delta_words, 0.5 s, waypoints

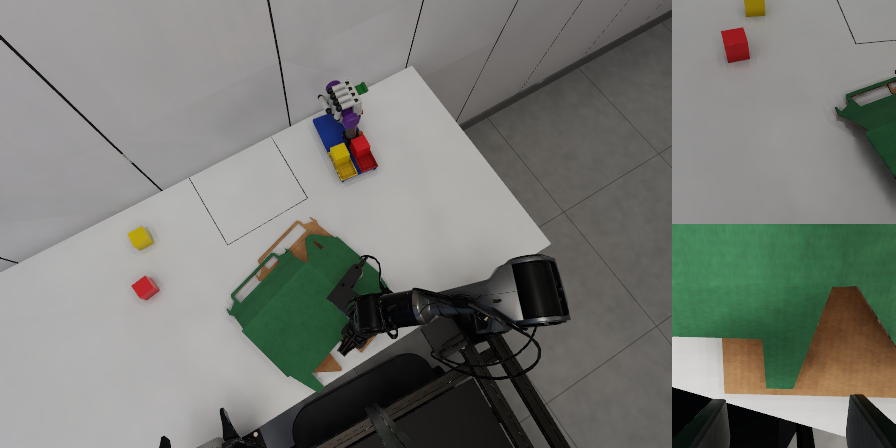R 59 933 75, -2 100 0, 64 1 77, 50. L -246 791 -119, -37 54 76, 91 3 42, 100. Camera 1038, 0 95 31, 100 0 0

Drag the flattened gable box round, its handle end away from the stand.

R right 4 down 60 near 4 tipaway 0 close 1 L right 0
